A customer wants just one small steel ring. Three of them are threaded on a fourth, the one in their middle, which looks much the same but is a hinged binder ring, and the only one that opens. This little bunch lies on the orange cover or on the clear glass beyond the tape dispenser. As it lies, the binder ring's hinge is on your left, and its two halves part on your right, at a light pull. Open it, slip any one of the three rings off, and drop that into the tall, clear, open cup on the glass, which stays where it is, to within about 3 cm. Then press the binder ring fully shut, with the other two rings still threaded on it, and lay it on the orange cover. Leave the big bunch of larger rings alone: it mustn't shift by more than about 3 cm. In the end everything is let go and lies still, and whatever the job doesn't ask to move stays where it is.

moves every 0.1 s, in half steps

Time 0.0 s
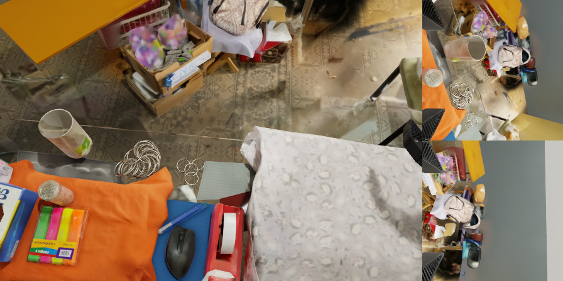C566 R600629318483526595598499518103e582657197 L406632282542557571587497450104e408642181

L516502505500502500500
L533506510500504502500
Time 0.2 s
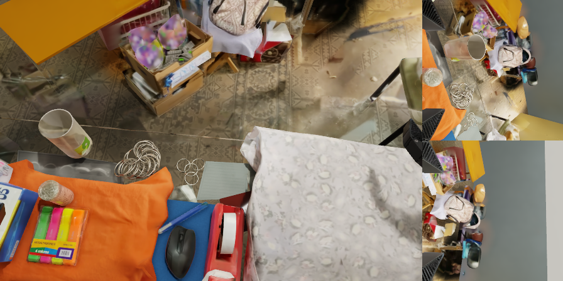C566 R600629318483526595598499518103e582657197 L408632283542557570587498450103e408642181

L569514520498510502494
L594520528498512504494
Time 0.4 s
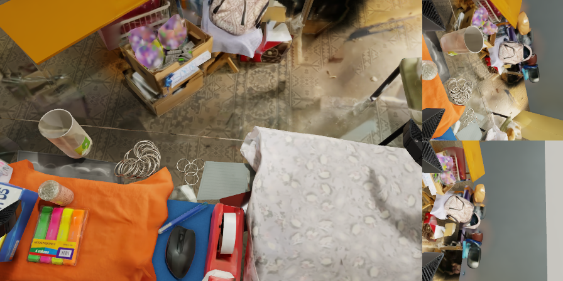C566 R600629318483526595598499518103e582657197 L415634285543558569585498448102e408643183

L614524535498516506491
L620528537496520506494
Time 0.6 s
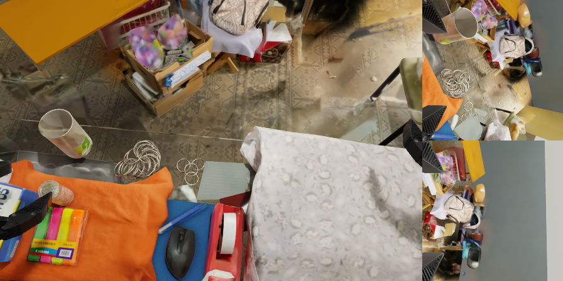C566 R600629318483526595598499518103e582657197 L426637289546560566583498444096e407643187

L622532537496524506493
L620534535496526506500
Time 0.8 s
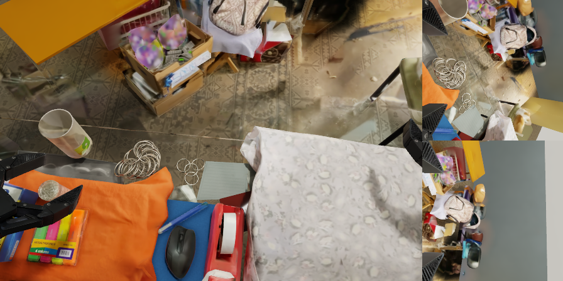C566 R600629318483526595598499518103e582657197 L434640292548562562580499440094e405644191

L620538533496526506494
L618540535496526506500
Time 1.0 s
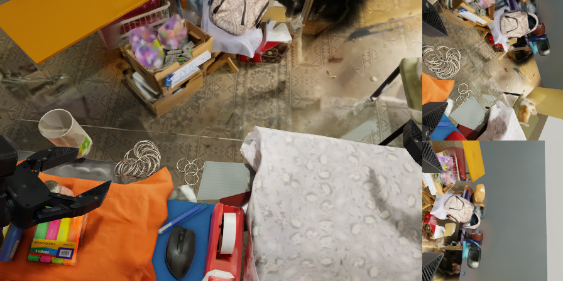C566 R600629318483526595598499518103e582657197 L449645296552565556573500432090e403644200

L616546535496526506494
L610552535496524506500e493498576
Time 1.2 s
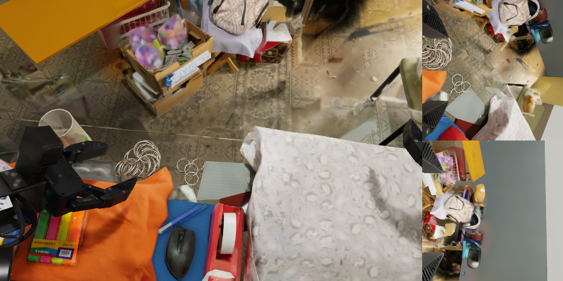C566 R600629318483526595598499518103e582657197 L460651299555567550567500426087e403644208

L606560533496522506494e500498568
L596564534498520506500
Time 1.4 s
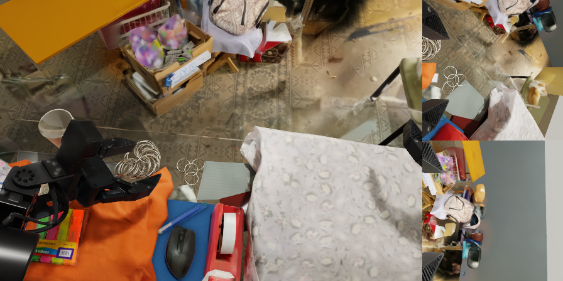C566 R600629318483526595598499518103e582657197 L470657303557568545562500421084e403644214

L592574528496518504494
L585582525496516504500
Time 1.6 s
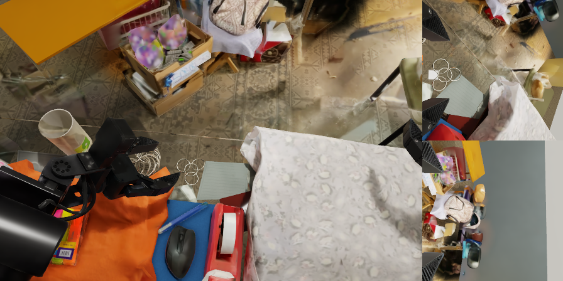C566 R600629318483526595598499518103e582657197 L477663305558569542558500419081e405645217

L567578520498512504494
L551572513498508502500
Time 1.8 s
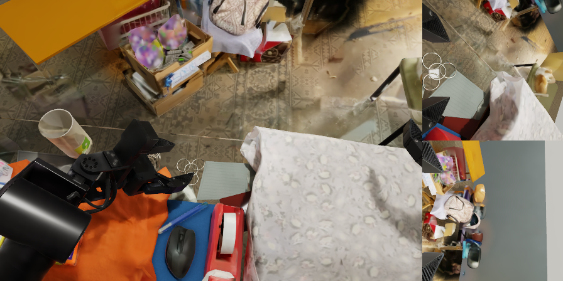C566 R600629318483526595598499518103e582657197 L485672308559571539554501416077e407646220

L532554506498504500494
L518540503
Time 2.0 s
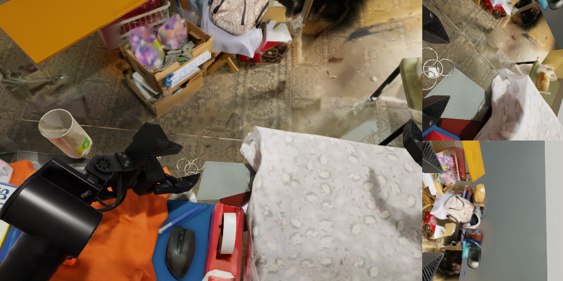C566 R600629318483526595598499518103e582657197 L487677309560571538553500415074e408647220

L508520500
L504510498
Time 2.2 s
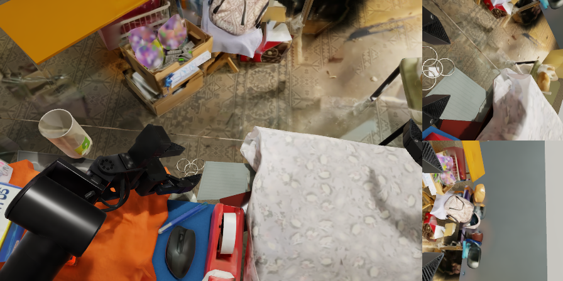C566 R600629318483526595598499518103e582657197 L488679309560571538553500415073e408647220

hold
hold
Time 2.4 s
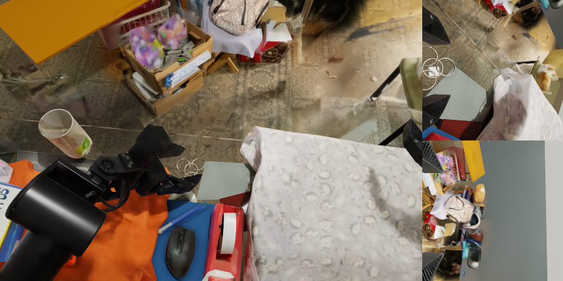C566 R600629318483526595598499518103e582657197 L488679309560571537553500415073e408647220

hold
hold
L496508500500500502487
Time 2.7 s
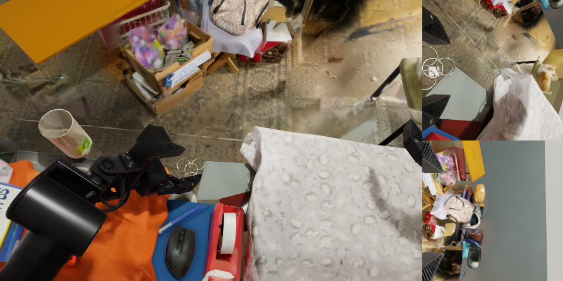C566 R600629318483526595598499518103e582657197 L488679309560571538553500415071e408647220

L492518498500500502487
L490536497498500502477
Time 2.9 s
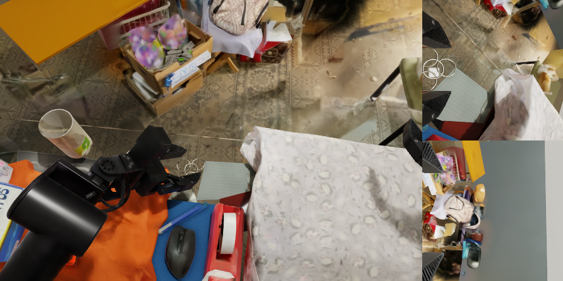C566 R600629318483526595598499518103e582657197 L488680309560571538553501415063e408647219

L490550495498500502484
L492544494498500502486
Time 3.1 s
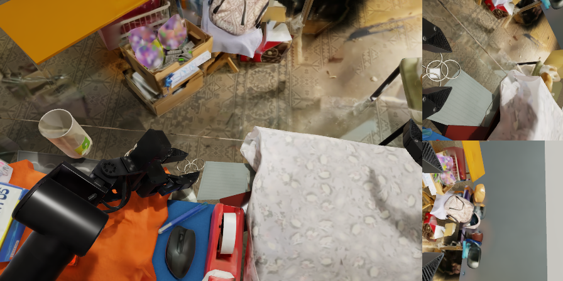C566 R600629318483526595598499518103e582657197 L487685309559571538553501415049e408647217

L494536492496500502493
L496522496
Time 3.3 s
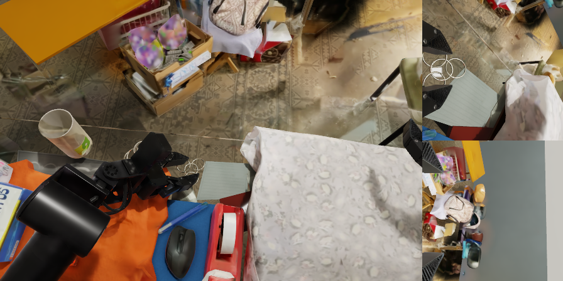C566 R600629318483526595598499518103e582657197 L487688309559572537553500415045e407647216

L498516498
L498508498
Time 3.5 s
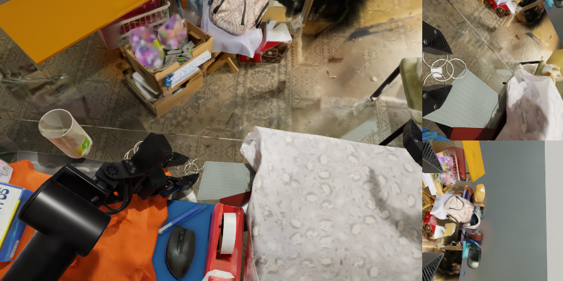C566 R600629318483526595598499518103e582657197 L487688309559572537553500415044e407647216

L498508496
L498508496
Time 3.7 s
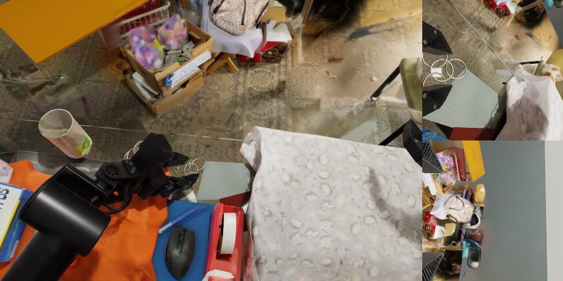C566 R600629318483526595598499518103e582657197 L487688309559571537553500415044e408647216

L498508496
L498508496
L498508496
L498506496
L498506496
L498508496
L498506496
L498506496
L498506496
L498506496
L498508496498498500507
L500508494498498500507
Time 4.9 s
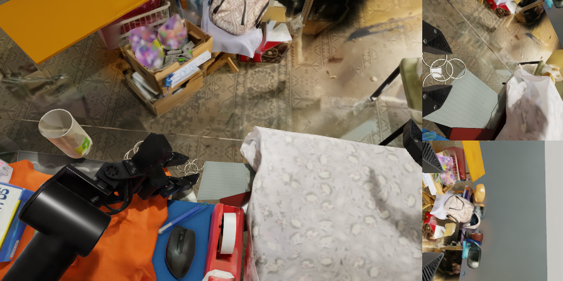C566 R600629318483526595598499518103e582657197 L487689309559571537553500415047e408647216

L500508494498500500513
L500508496500500502510
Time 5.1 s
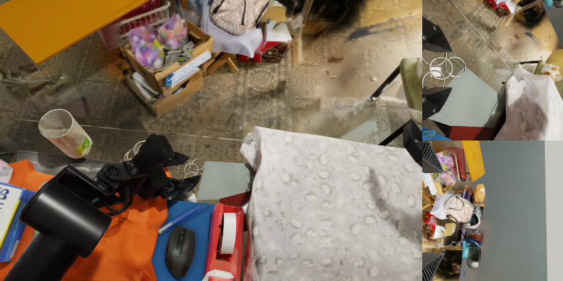C566 R600629318483526595598499518103e582657197 L488689309560571537553500415054e408648216

L500510498500500502514
L500508498498498502510
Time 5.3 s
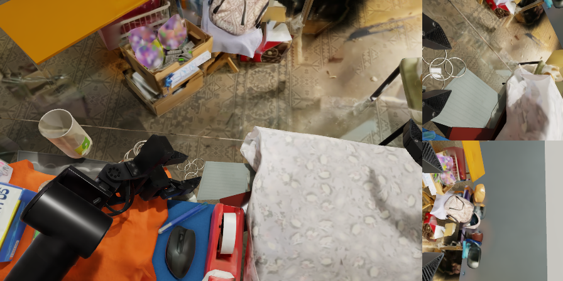C566 R600629318483526595598499518103e582657197 L488689309559571538553501415060e408648216

L502508496498500500513
L504508496498500500509
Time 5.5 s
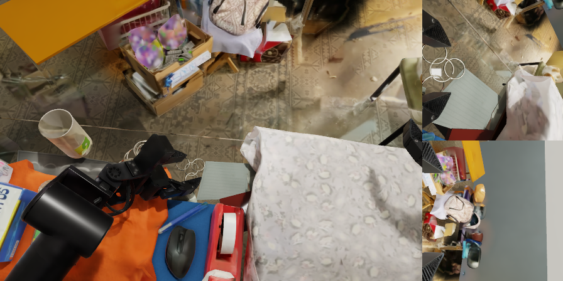C566 R600629318483526595598499518103e582657197 L487689309559571538554501416066e408648216

L504508494498500500512
L506508492498500500508
